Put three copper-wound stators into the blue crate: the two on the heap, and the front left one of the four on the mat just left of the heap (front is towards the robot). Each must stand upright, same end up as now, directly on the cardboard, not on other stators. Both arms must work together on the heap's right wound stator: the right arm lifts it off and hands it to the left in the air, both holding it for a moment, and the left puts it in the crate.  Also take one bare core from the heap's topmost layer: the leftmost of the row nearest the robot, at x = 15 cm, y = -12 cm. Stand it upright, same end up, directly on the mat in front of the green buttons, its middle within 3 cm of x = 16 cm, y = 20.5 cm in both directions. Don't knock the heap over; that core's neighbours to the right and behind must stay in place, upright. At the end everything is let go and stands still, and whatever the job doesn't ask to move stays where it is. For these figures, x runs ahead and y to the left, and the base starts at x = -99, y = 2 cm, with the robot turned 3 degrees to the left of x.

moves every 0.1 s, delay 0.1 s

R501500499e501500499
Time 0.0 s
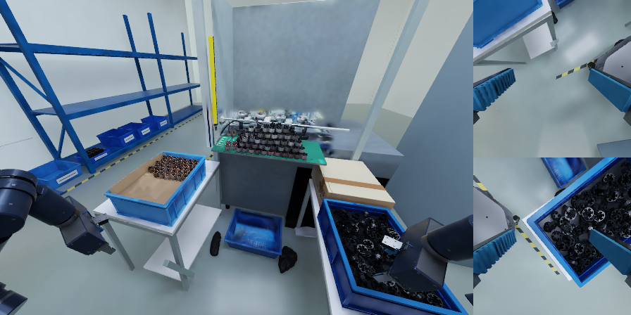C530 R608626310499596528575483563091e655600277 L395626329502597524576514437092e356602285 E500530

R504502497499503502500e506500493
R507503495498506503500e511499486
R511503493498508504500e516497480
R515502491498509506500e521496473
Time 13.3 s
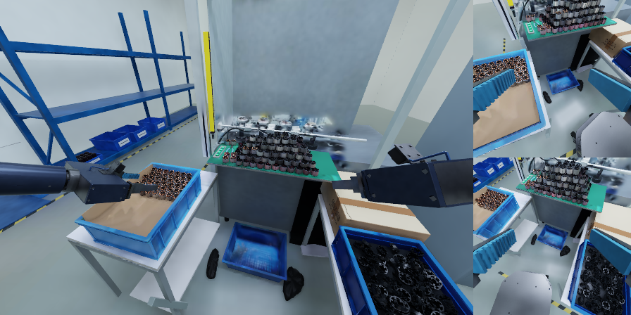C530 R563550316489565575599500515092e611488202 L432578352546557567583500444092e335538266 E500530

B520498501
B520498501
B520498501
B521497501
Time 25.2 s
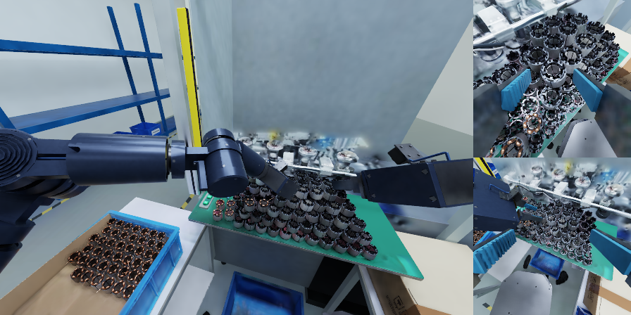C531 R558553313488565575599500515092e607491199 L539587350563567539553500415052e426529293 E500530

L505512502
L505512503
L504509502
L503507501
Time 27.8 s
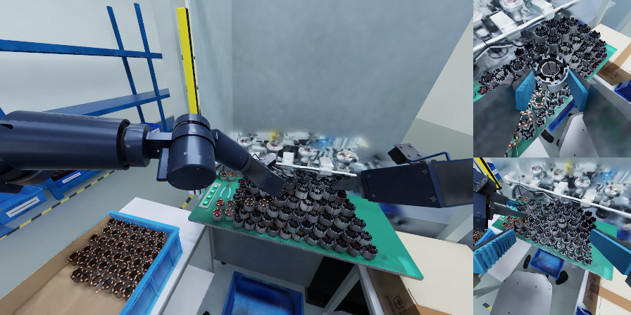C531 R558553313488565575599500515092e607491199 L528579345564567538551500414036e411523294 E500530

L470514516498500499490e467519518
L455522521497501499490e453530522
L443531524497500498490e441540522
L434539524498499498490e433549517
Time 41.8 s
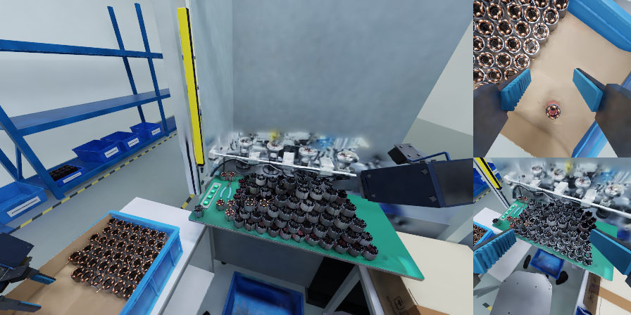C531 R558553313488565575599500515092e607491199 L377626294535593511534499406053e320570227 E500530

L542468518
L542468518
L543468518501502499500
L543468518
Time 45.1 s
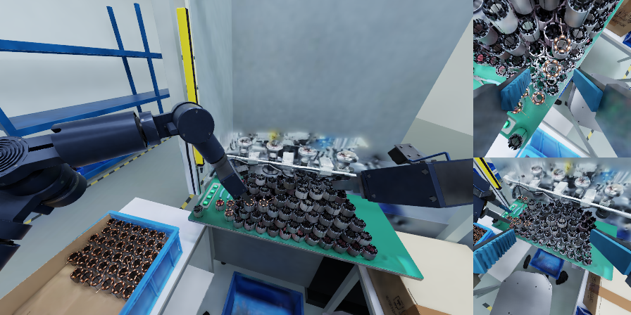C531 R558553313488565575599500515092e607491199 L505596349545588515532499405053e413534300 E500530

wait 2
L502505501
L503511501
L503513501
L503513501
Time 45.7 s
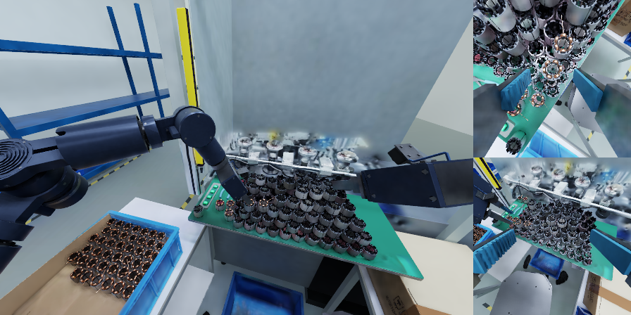C531 R558553313488565575599500515092e607491199 L506599350545588515532499405053e413536301 E500530

L504513501
L504513500
L503513500
L503512501
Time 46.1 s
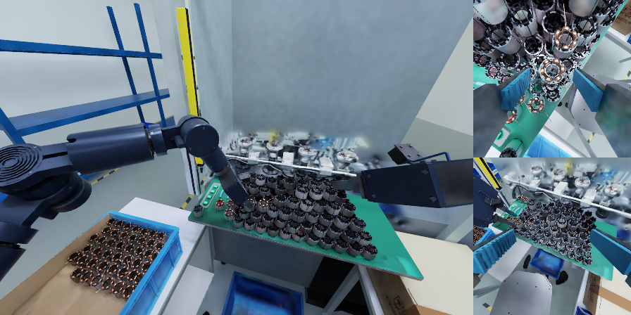C531 R558553313488565575599500515092e607491199 L507604350545588515532499405053e414538302 E500530

L503513501
L503513501
L503510501
L502507500
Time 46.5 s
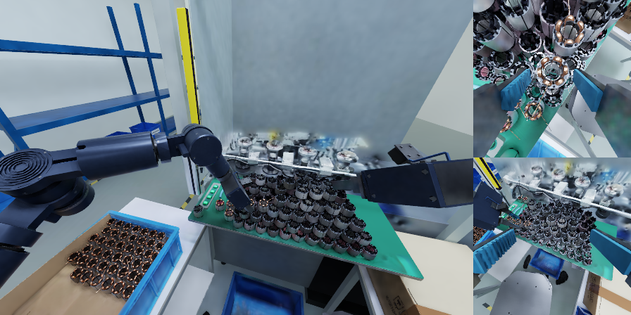C531 R558553313488565575599500515092e607491199 L508609350545588514532499405053e415541302 E500530

L501504500
L501503501
L500502500501500500460
L500501500501500500460
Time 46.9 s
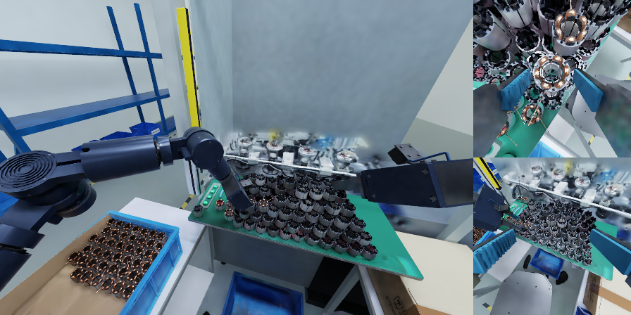C531 R558553313488565575599500515092e607491199 L509611350545588515532500405036e415541302 E500530

L500500500500500500465
L500500500500500500465
L500500500500500500465
L498493499
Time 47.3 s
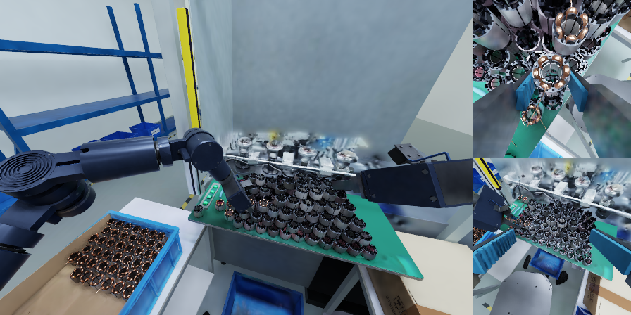C531 R558553313488565575599500515092e607491199 L509611350545588515532500405036e415541302 E500530

L497486498
L488481493
L480479488
L476478487
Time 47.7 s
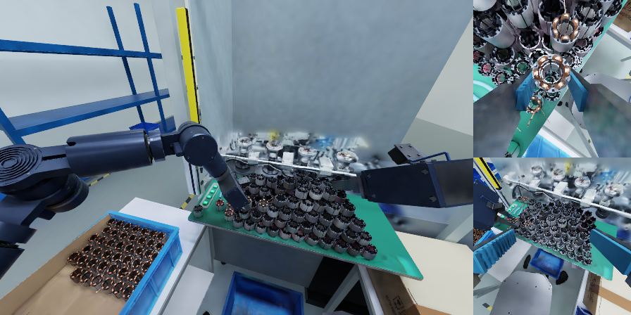C531 R558553313488565575599500515092e607491199 L505605348544588515532500405036e411537302 E500530

L476479487
L481483490
L487487493
L494494496
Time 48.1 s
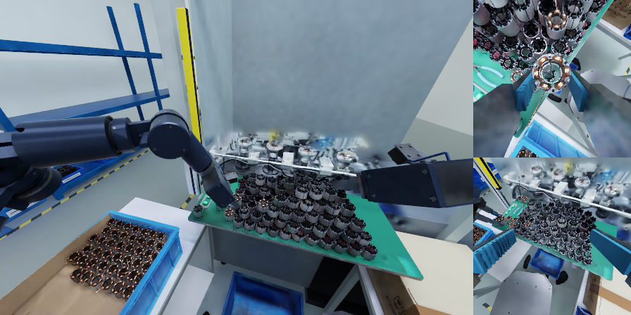C531 R558553313488565575599500515092e607491199 L496598343544588515532500405036e401531301 E500530

L498498499
hold
hold
L497501501e497501500
L488502505e490503501
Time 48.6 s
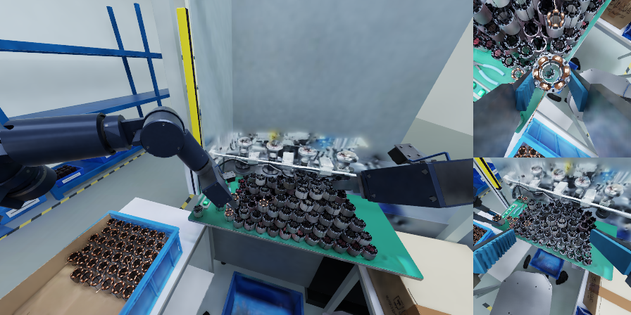C531 R558553313488565575599500515092e607491199 L495597342544588515532500405036e398530300 E500530

L476503509500502500490e481505502
L464505511500503501490e472507502
L453508513500503501490e463510501
L443511513501504501490e455513499
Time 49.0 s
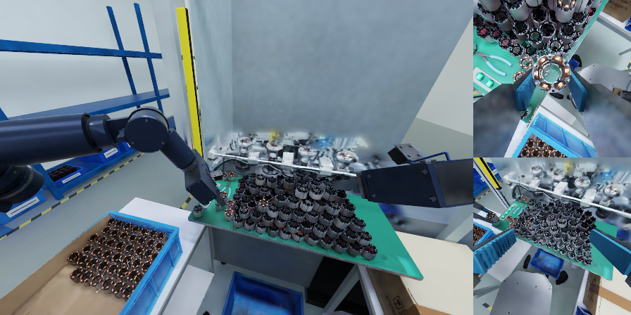C531 R558553313488565575599500515092e607491199 L481598347544589514528501404036e386533300 E500530

L434515511500504501490e449516495
L427519507500505501490e445520490
L422523501500506501490e442523485
L418526494499506501490e441525478
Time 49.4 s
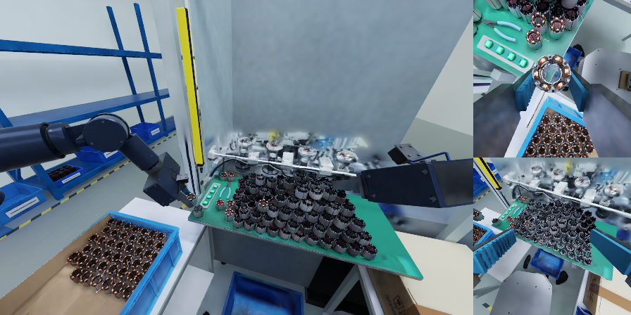C531 R558553313488565575599500515092e607491199 L455604349544589511520502402036e367540297 E500530

L417530486499506501490e442527471
L417532477499507501490e443529464
L419534469499507501490e447529457
L424534462499506500490e451528451
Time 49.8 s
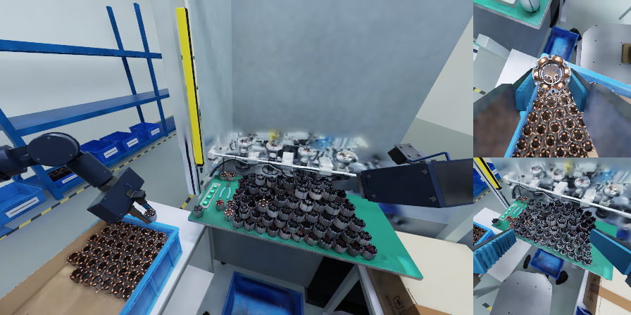C531 R558553313488565575599500515092e607491199 L420617341543590506508502400036e343551283 E500530

L429533455498507499490e457527446
L436532449498507499490e464525443
L444529446499506499490e471522441
L452526445499506499490e478519441
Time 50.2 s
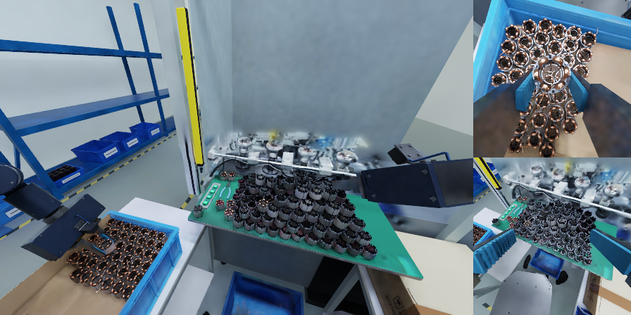C531 R558553313488565575599500515092e607491199 L391631321544590500497501400036e327562261 E500530

L460523445499506499490e484516444
L467519447499505499490e490513447
L474515452499504499490e494509452
L480512458499504499490e498506459
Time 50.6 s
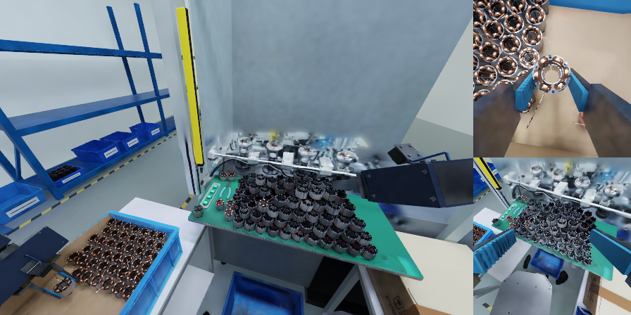C531 R558553313488565575599500515092e607491199 L375640298545589495487500401036e320568238 E500530

L486509465499503499490e500504467
L491507474499502499490e501503476
L495504486e501502486
L498501496e500501494
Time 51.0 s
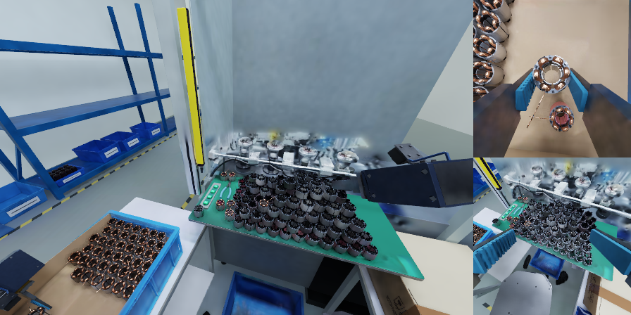C531 R558553313488565575599500515092e607491199 L370643285546588492483500401036e320570225 E500530

hold
hold
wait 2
L500506500
L500511500
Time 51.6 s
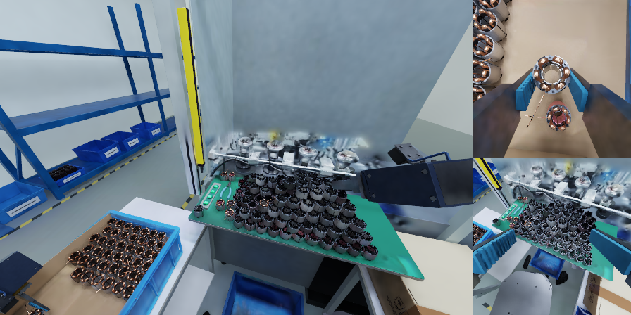C531 R558553313488565575599500515092e607491199 L370644285546588492483500401036e320570224 E500530

L501513500501500500490
L501513500
L500513500
L500513500
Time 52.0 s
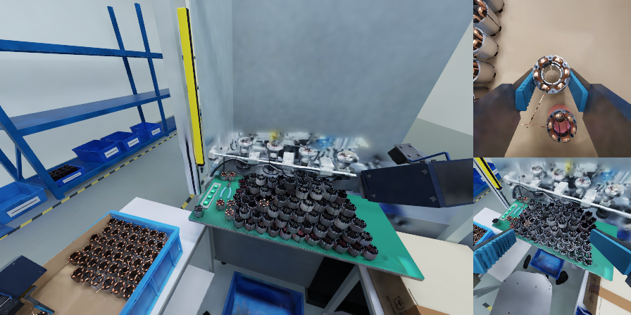C531 R558553313488565575599500515092e607491199 L370649285546588493483501401036e320570225 E500530

L500510499
L500507499
L500504500
L500503500
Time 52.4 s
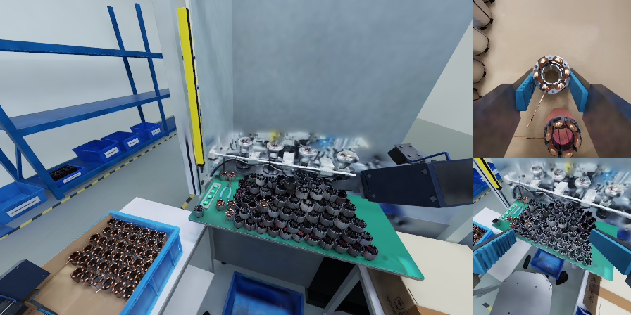C531 R558553313488565575599500515092e607491199 L370652285546588493483501401036e320570225 E500530

L500502500500501499517
L500501500500501499517
L500500500500500500514
hold
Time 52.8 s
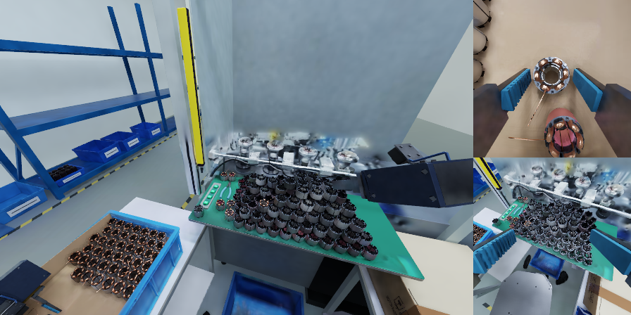C531 R558553313488565575599500515092e607491199 L370653285547588493482501402052e320570225 E500530

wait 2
L500491500
L499481500
L506470504498496501500
L515463506496492502500
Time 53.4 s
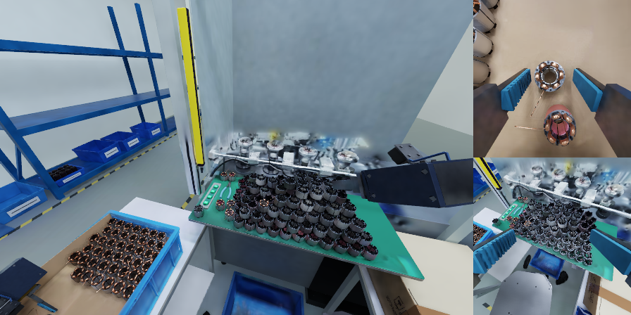C531 R558553313488565575599500515092e607491199 L370648285546588492484499401052e320570225 E500530

L526465508495489503500
L533469510493486504500
L536470511493486504500
L536471511493486504500
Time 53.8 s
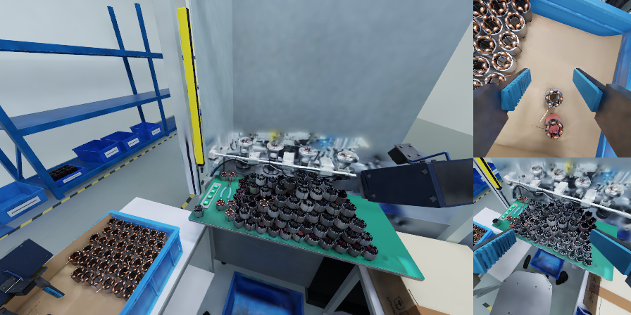C531 R558553313488565575599500515092e607491199 L382633289544590492504489401052e320568233 E500530

L536471510493485504500
L536470510493485504500
L536470511493486503500
L536471511493486504500
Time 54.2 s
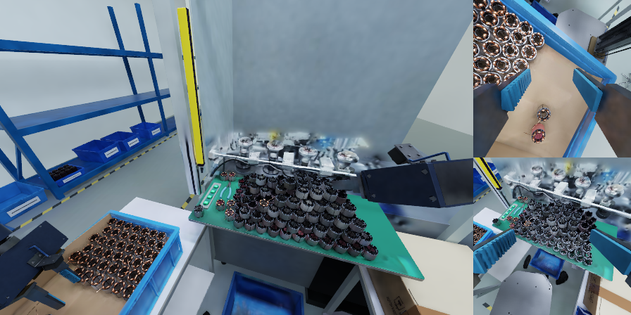C531 R558553313488565575599500515092e607491199 L399619293540591491532477408052e323561251 E500530

L536471510493486504500
L536470510493485504500
L534472510493486504500
L532474509493488503500
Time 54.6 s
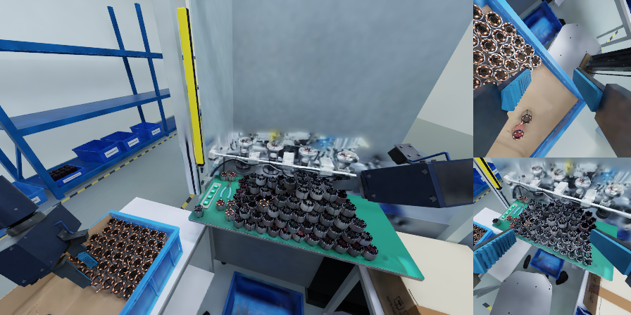C531 R558553313488565575599500515092e607491199 L414607298537592489553469421052e330551266 E500530

L524481507495491502500
L517486505497493502500
L509493502499496501500
L503499500
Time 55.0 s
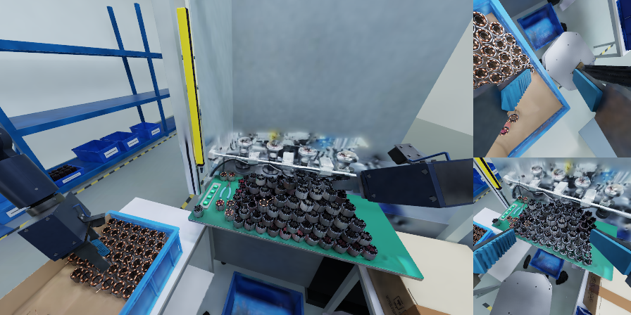C531 R558553312488565575599500515092e607491199 L422600300536592488562467429052e337543274 E500530

hold
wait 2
R500499501e500499502
R498497505499502501500e497497507
R495495511498505502500e493493516
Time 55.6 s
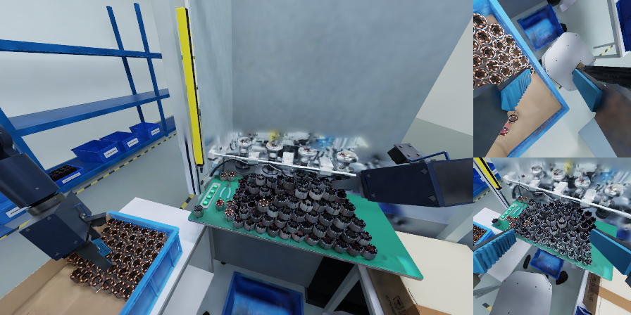C531 R558553313489565575599501514092e606491201 L422600300536592489562467429052e337543274 E500530

R492494517497507504500e490490524
R489494521495508505500e488489531
R487494525494510506500e485488539
R483496529494512507500e483489545
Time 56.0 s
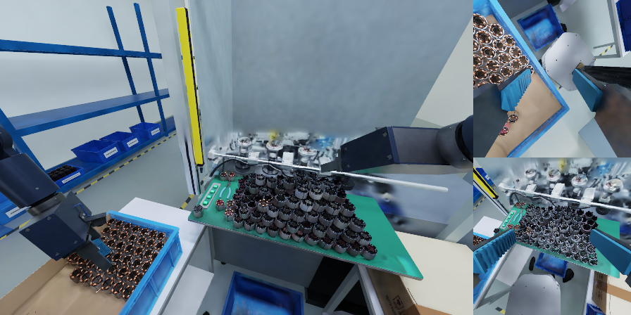C531 R554549321492569572600508503092e602487211 L422600300536592489562467429052e337543274 E500530

R479499531493513508500e480492551
R476504532492514509500e479496555
R474509533491516511500e478500559
R472514532489517512500e477506562
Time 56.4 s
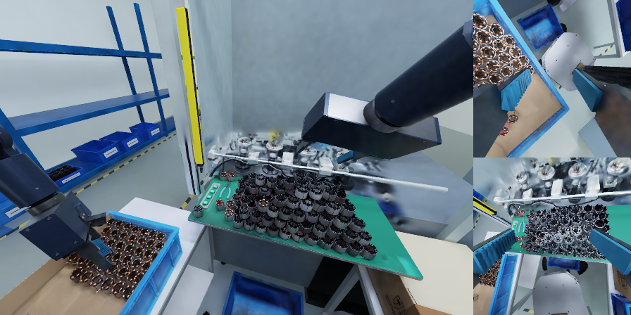C531 R544549336497576564594523477092e592485236 L422600300536592489562467429052e337543274 E500530

R471520530488518512500e476512563
R471527527487520512500e475518562
R472533523486521512500e475524559
R474537518485522512500e477529556
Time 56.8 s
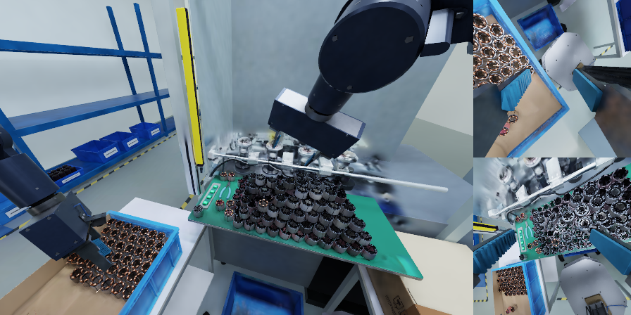C531 R533557347499586552580532449092e583489259 L422600300537592489562467429052e337543274 E500530

R477541514485522512500e478533551
R480544509484522510500e479535546
R483545504483523509500e479538541
R485545499483522508500e481538535
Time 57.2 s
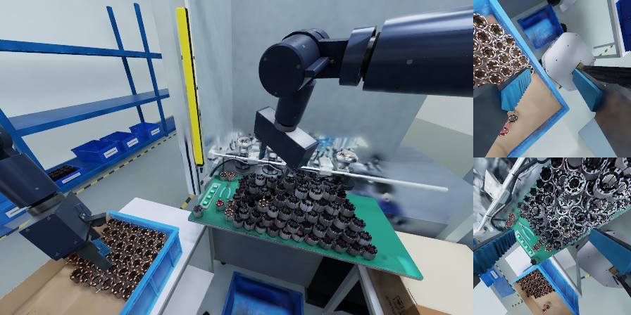C531 R524574353498595531551528419092e574503279 L422600300537592489562467429052e337543274 E500530

R488542495484520506500e483536528
R492539492485518504500e485533523
R494535491486516503500e487529518
R495528491489513502500e489524513
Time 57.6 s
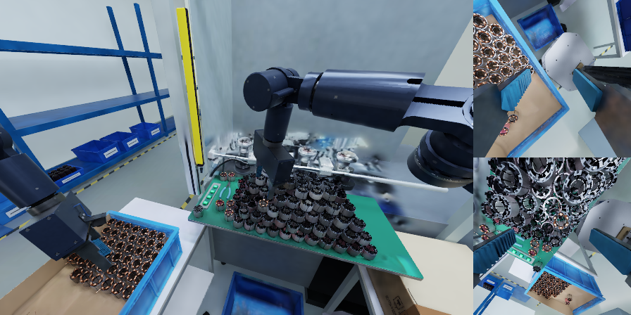C531 R519592350496600507520508402092e566517291 L422600300537592489562467429052e337543274 E500530

R497521492492509501500e493517508
R498512496495505501500e496510505
R499505498498502500500e498505502
hold
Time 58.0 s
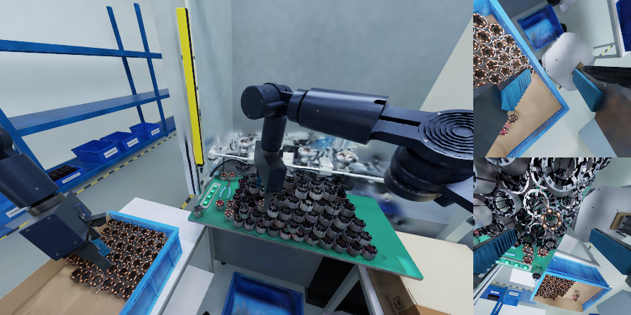C531 R518597348495600500511501401092e564523294 L422600300537592489562467429052e337543274 E500530

hold
hold
hold
R500505500500499500460
R500511501500499500460
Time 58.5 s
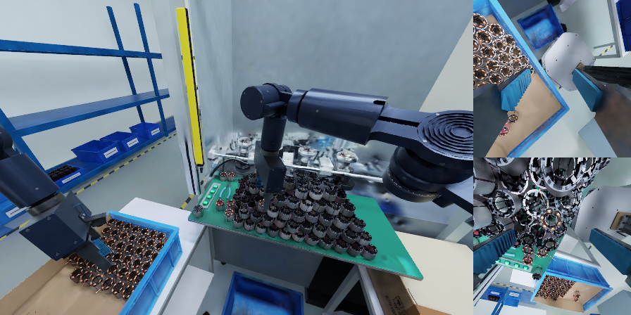C531 R518598348495600500512500401074e564523295 L422600300537592489562467429052e337543274 E500530

R501513501500498501478
R501512501
R501512501500498500500e496500497
R501513500e494500496
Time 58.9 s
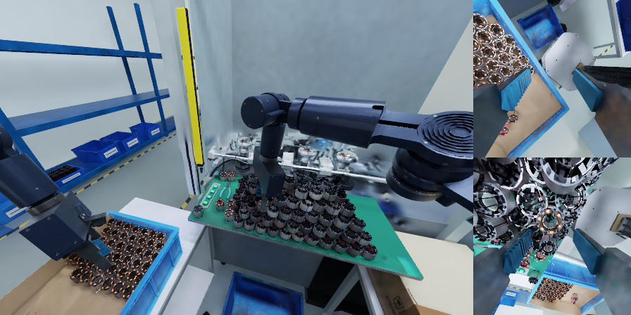C531 R518603348495600499514500401051e566524296 L422600300537592489562467429052e337543274 E500530

R502511501
R502511500
R503509501
R502507501
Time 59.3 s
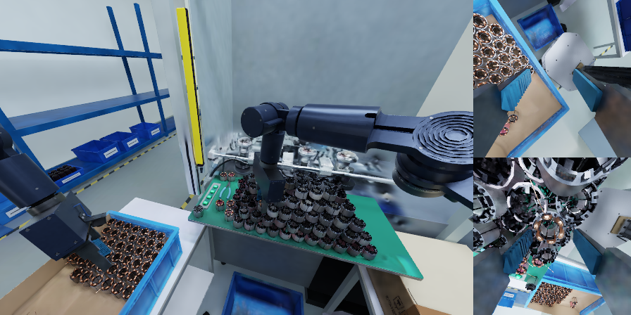C531 R519608348495600500515500401051e565524295 L422600300537592489562467429052e337543274 E500530

R501504501
R501503500
R501501500500499500460
R501500501500499500460
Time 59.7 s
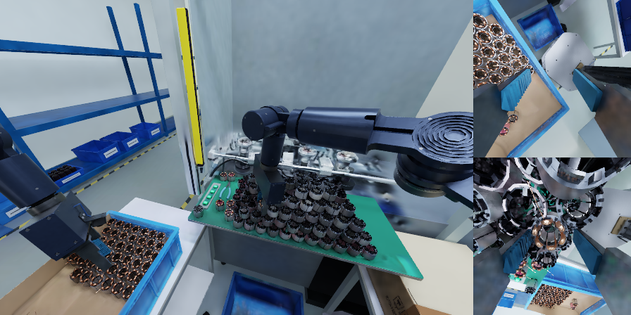C531 R519609348495600500515500401043e566524296 L422600300537592489562467429052e337543274 E500530

R500500500500500500466
R500501500500500500466
R500500501500500500466
R498494497501498501490
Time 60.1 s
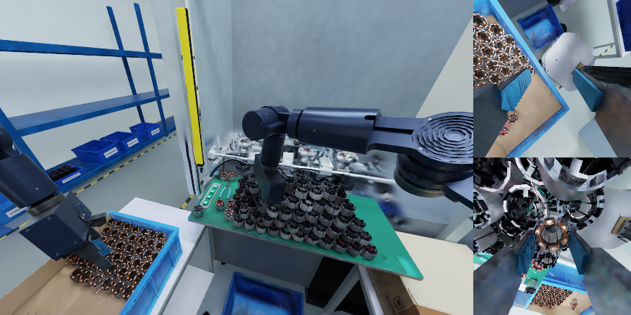C531 R519609349495600500515500401035e567523295 L422600300537592489562467429052e337543274 E500530

R496488494502497501490
R492483489505493503490
R487482483507489504490
R485479479508487504490e512466476
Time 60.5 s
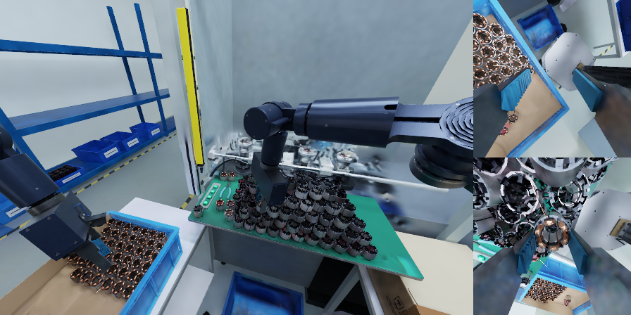C531 R517605344492600504523505403035e570517292 L422600300537592489562467429052e337543274 E500530

R483477475509485505490e511466472
R483476475509485505490
R483475475510485505490
R482475474510485506490
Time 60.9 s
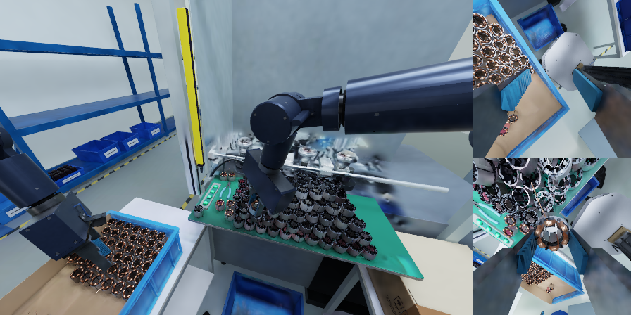C531 R510596333483598513543519412035e575504282 L422600300537592489562467429052e337543274 E500530

R481476474509485506490
R481476475509485505490
R482476474510484505490
R484478477509486505490e508484473
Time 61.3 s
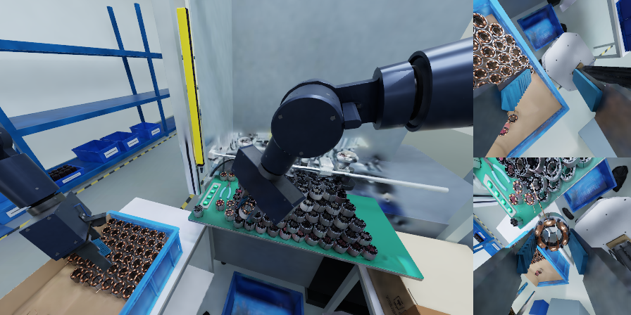C531 R501585320470593522561536430035e581495271 L422600300537592489562467429052e337543274 E500530

R486480480507488504490e505487475
R489486485505491503490
R492490489504494502490
R497495495503497501490
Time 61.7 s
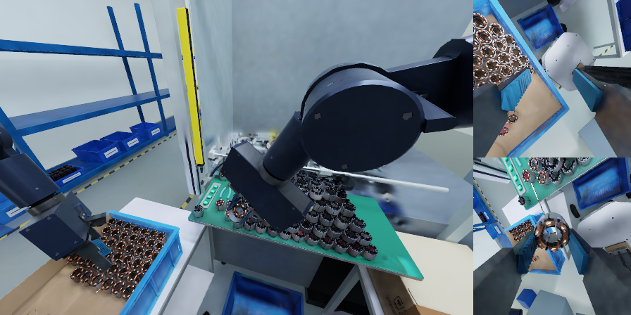C531 R496578313463589524569544442035e583491263 L422600300537592489562467429052e337543274 E500530

R499498499
hold
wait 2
L500499501499499500500e502499502
L503496505498497501500e506497505
